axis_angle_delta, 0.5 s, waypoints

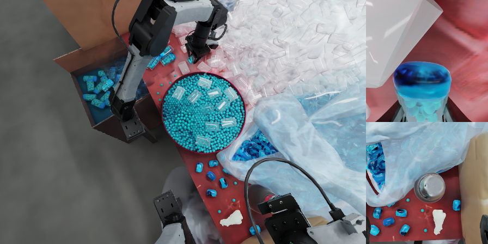R 275 -274 307, 48 -1 -88, 0 -100 1, 98. L 374 337 17, -22 -2 -98, 9 -100 1, 34. Camera 118 -70 723, 11 22 -97, 89 -45 0

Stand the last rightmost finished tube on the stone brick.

right position: 0.0 0.0 0.0
left position: -3.3 -0.1 4.6; rotation: 0.52 -0.44 0.73 5.7; gripper: 2.8
